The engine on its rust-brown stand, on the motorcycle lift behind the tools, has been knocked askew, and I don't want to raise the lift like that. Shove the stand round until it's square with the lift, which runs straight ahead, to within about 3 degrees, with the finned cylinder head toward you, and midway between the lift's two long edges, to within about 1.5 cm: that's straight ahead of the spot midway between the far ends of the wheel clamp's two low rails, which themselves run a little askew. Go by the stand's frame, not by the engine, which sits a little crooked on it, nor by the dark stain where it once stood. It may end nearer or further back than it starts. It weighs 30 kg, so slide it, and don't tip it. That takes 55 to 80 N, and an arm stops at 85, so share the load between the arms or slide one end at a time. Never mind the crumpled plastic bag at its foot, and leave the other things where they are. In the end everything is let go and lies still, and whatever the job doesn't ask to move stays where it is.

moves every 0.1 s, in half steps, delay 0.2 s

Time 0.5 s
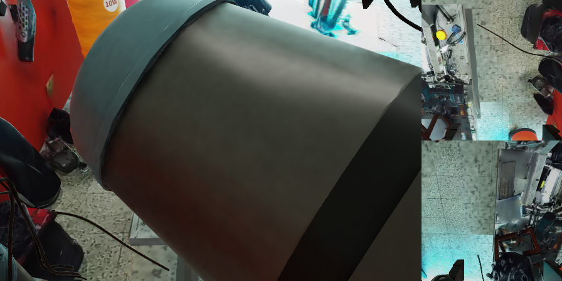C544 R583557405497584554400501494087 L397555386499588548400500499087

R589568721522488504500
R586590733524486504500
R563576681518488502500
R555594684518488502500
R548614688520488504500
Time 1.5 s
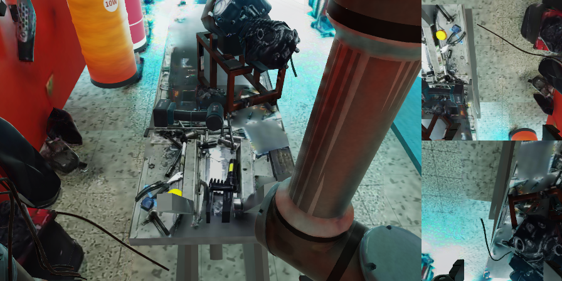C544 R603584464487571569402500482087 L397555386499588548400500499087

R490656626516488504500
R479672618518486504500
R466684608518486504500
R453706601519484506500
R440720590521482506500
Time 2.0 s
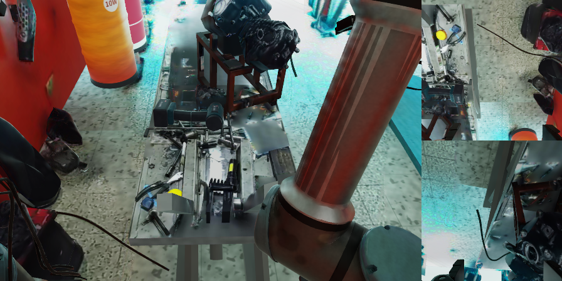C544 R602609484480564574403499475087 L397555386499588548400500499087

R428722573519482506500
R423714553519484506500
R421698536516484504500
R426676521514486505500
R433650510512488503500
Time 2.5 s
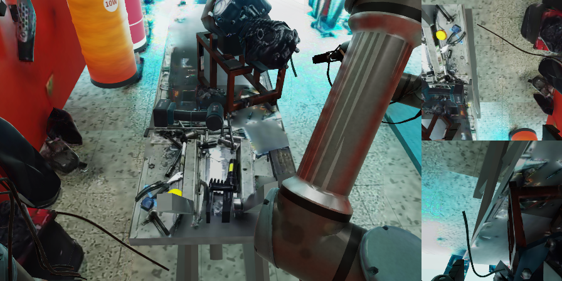C544 R593641496472556578406499467087 L397555386499588548400500499087

R442620503510490503500
R458586500506494503500
R472556499504496502500
R482532500
R490516499
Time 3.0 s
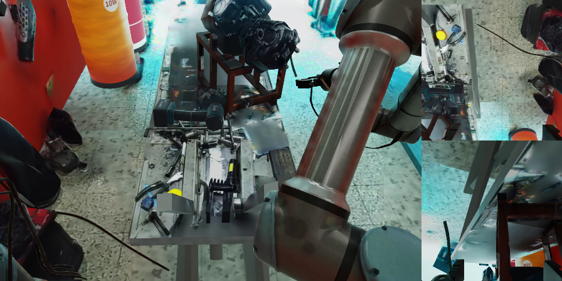C544 R585660497467551579408500462087 L397555386499588548400500499087

R494508501
R496504500
hold
hold
L503500508
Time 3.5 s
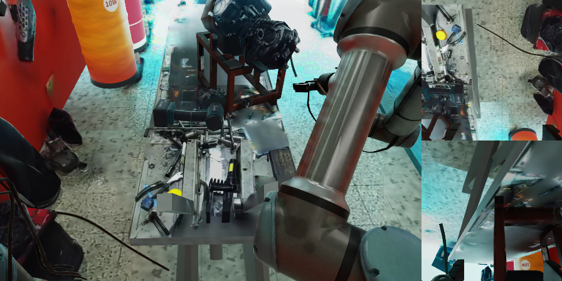C544 R584662497466550580408500461087 L397555386499588548400500499087

L509500527500498502500
L518502561500494504500
L533506599503492506500
L551512642505488508500
L575522682507484509500
L601536716509482511500
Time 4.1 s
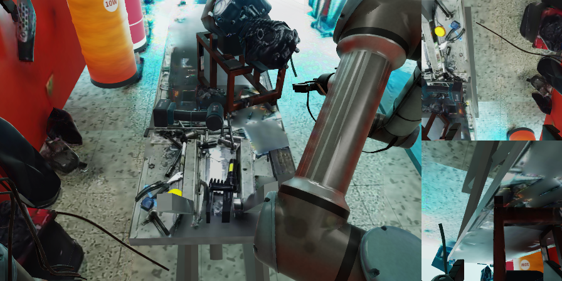C544 R583662497466550580408500461087 L400556394497588548400498497087

L629552741511480513500
L608546691509484511500
L633564702511482511500
L660586710515480511500
L634574668513484509500
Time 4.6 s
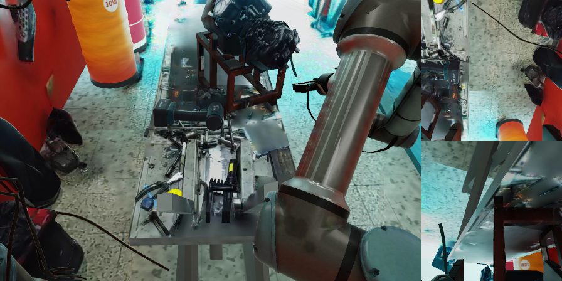C544 R583662497466550580408500461087 L415562425487585551401492487087

L668600681517484510500
L696626685521482510500
L662606646519486508500
L695636649523484508500
L646604605518490504500
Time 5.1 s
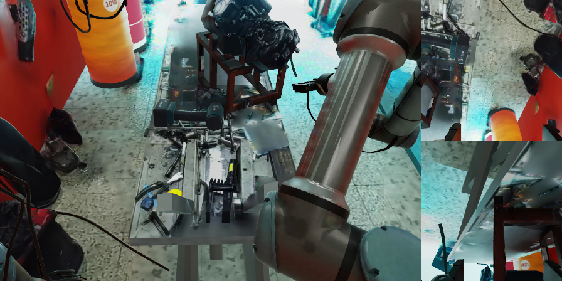C544 R583662497466550580408500461087 L439576453478580556403489478087

L679636610523488506500
L707668605527488506500
L672642582522490504500
L694670574526490504500
L704690559530490501500
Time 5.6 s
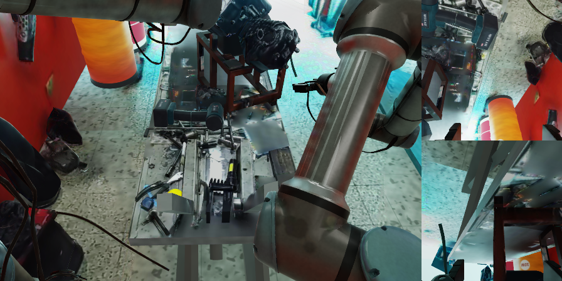C544 R583662497466550580408500461087 L466596471471572563405488470087

L663654541524492502500
L671672528526492500500
L670682512528492499500
L671692500530494499500
L632652496524496498500
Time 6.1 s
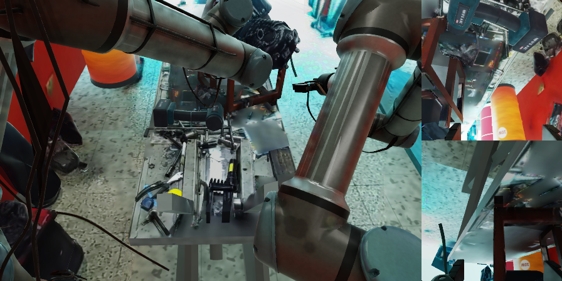C544 R583662497466550580408500461087 L490619478468563570407492465087

L619646487524496498500
L601632481520498498500
L586618478518498498500
L568594480514498499500
L545564486510498499500
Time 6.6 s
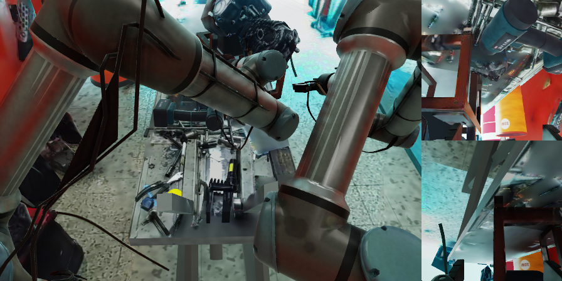C544 R583662497466550580408500461087 L512645477466553578408497462087

L527538491506500499500
L514520495
L508510497
L504504500
L502502500
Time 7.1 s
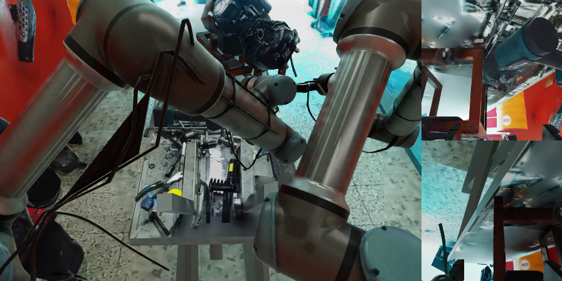C544 R583662497466550580408500461087 L517652475466550579408499461087

L502502500
hold
hold
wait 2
R497504510500500500460 L501504510500498500460
R492510519500500500460 L502510520500498500460
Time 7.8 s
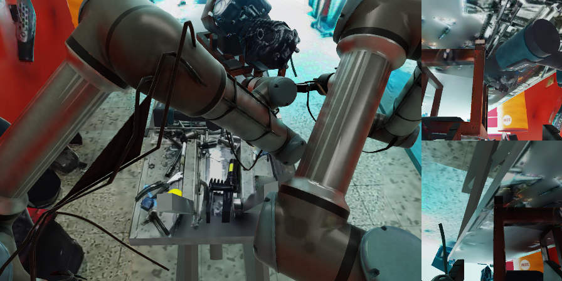C544 R583662497466550580408500461087 L517653475466550580408499461087

R487514529500500500460 L503516528500498500460
R481522536 L501520536
R477524538500500500465 L500522540500500500463
R478524540500500500479 L502522540500500500477
R477524538500500500494 L502522540500500500492
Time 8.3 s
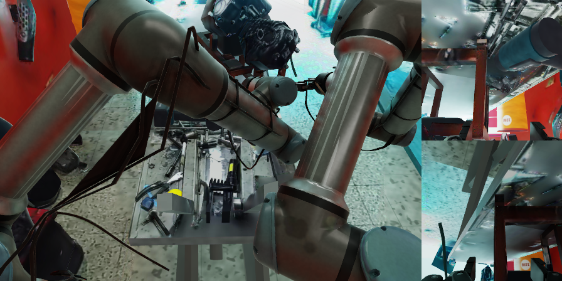C544 R582664501467550580408500461050 L518654479466550580408499461052

R477524538 L502522540
R477524538 L502522540
R478524540 L502522540
R478524540 L500522542
R478526540 L500522542
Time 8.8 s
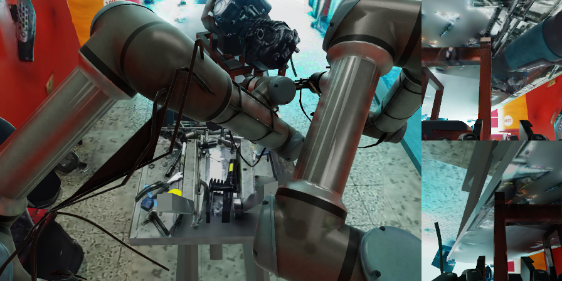C544 R579666507467550580408500461044 L519658484466550580408499461043

R478526540 L500522542
R477524538 L502522540
R477524538 L500522540
R478526540 L496522541
R478526540 L494524541
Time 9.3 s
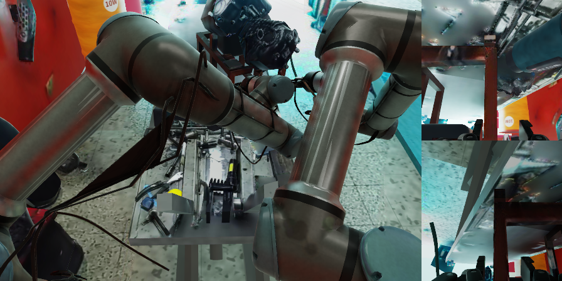C544 R576669513467550580408500461044 L519661490466550580408499461043

R478528540 L492524541
R478528540 L492524539
R479526538 L492522539
R481526536 L491522537
R484520528 L493518529
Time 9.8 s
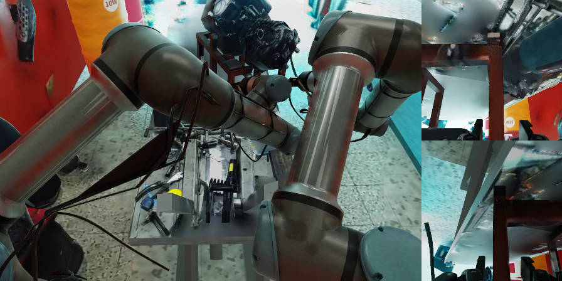C544 R573673519467550580408500461044 L519664496466550580408499461043

R484520526 L490516527
R486520523 L490514525
R486520523 L488514523
R488520523 L488514523
R488518521 L490514521
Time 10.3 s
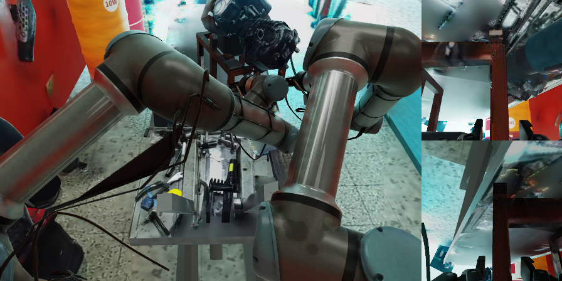C544 R571675523467550580408500461044 L518667500466550580408499461043

R490518519 L490512521
R490516517 L492512519
R489516515 L492510517
R491514515 L491510515
R491514513 L491508513
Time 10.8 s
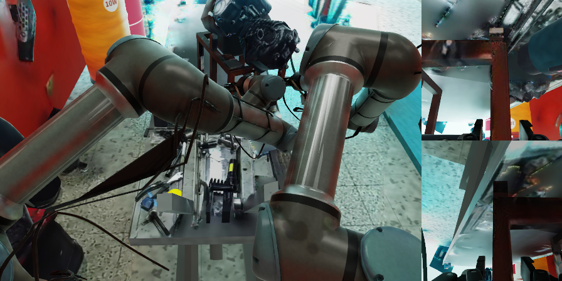C544 R570677526467550580408500461044 L517668503466550580408499461043

R493512511 L493508513
R493512511 L493506511
R493512509 L493506511
R493510509 L495506509
R493510507 L495506509
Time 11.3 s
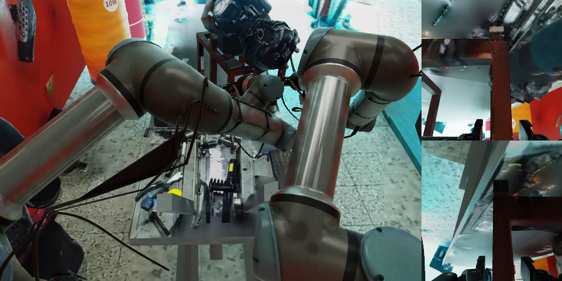C544 R569678528467550580408500461044 L516669505466550580408499461043

R493510507 L495506509
R495510507 L495506509
R495510507 L495504509
R495510507 L495504509
R495510507 L495504509
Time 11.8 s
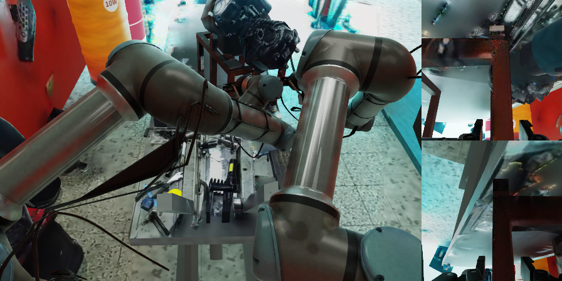C544 R569679529467550580408500461044 L516670506466550580408499461043

R495510507 L495504509
R495510507 L495506509
R495510507 L495506507
R494508505 L495504507
R494508505 L494504505
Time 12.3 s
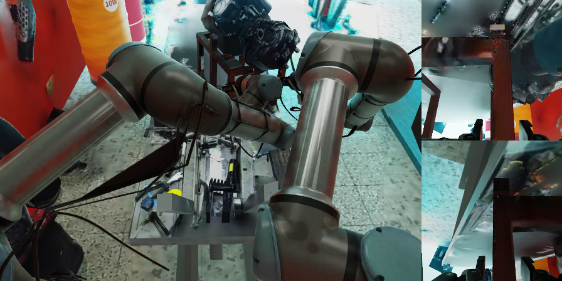C544 R568679530467550580408500461044 L515671507466550580408499461043

R496506502 L496502504
R496506500 L496502502
R496506500 L496502502
R496506500
R496506500
R498504500
hold
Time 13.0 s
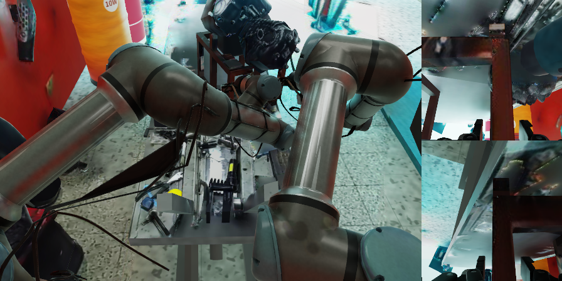C544 R568680530467550580408500461044 L515671508466550580408499461043

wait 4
R496498498
R492500497 L498500500
R486500497 L496500500
R482500498 L496500502
R480500498 L490500499
R480500498 L486502499
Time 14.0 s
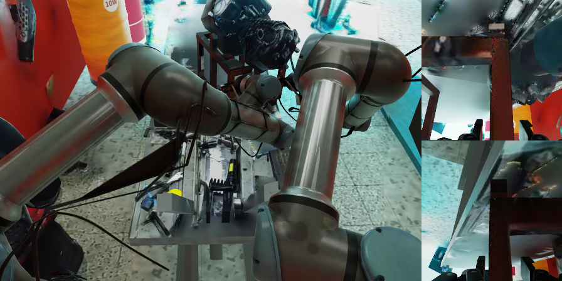C544 R567681530467550580408500461044 L515671508466550580408500461043

R480500498 L484502496
R478500496 L484498496
R475500494 L484496498
R471502495 L486498499
R469500493 L486496499500502498500
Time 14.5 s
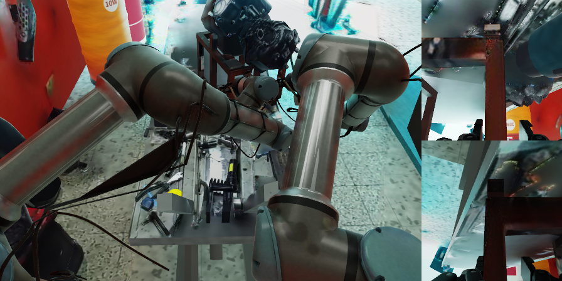C544 R566681530468550580407501462044 L513672507466550580408499461043

R469500491500498502500 L486496501
R467500491 L484496501
R465500489498500502500 L482496502500504500500
R464500485 L482496500
R462500485498502502500 L480496500500506500500
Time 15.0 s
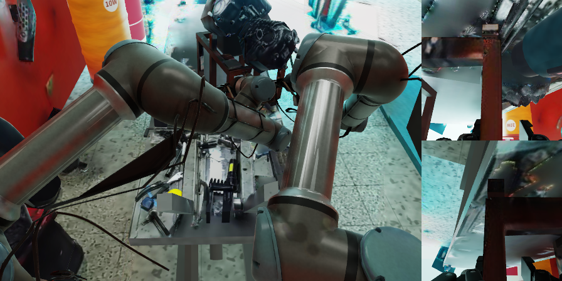C544 R565681530469550581407501463045 L511672507467550580408500462044

R460498480 L474496500
R458498480500504502500 L472496501500506500500
R456498480 L470498499500508500500
R452498476500504502500 L468496499500508500500
R452498476 L466496501500506502500
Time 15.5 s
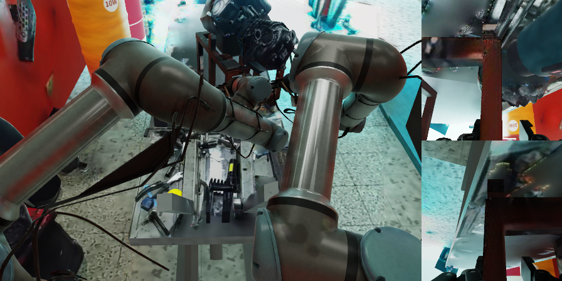C544 R564681528471550581406501466045 L509672507470551581406500465044

R452498478500504502500 L466496499500508500500
R447498475 L462494500500508502500
R446498477500504502500 L458494500500508502500
R446498479500504502500 L454494498500510502500
R441498475 L458492500502510500500
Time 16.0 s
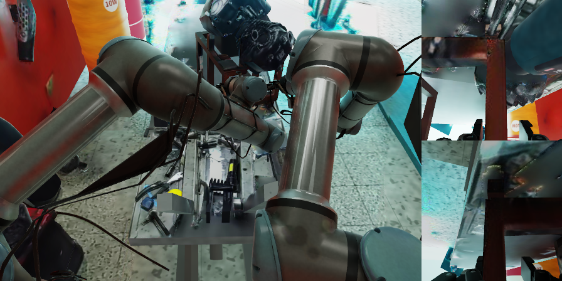C544 R562681527474550582405501469045 L507673507472551581406500467044

R441498475500504502500 L454492500502510500500
R437498474 L452494500502510500500
R433498470500506502500 L448492501500508502500
R431498468498506502500 L444492501500510502500
R425498467498506502500 L440492500500512502500
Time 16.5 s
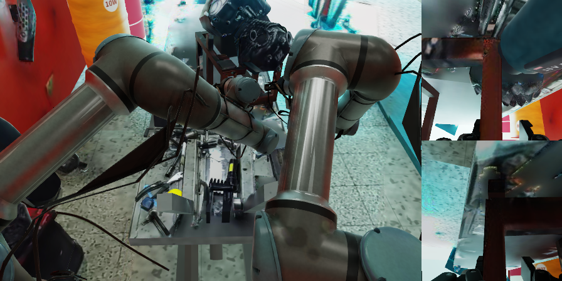C544 R561681526476550583404501472044 L505673507474551582405500469044

R422496465498506502500 L438492500502508502500
R500500500500500500500 L500500500500500500500
R500500500500500500500 L500500500
R504500500 L509502507
L517500510
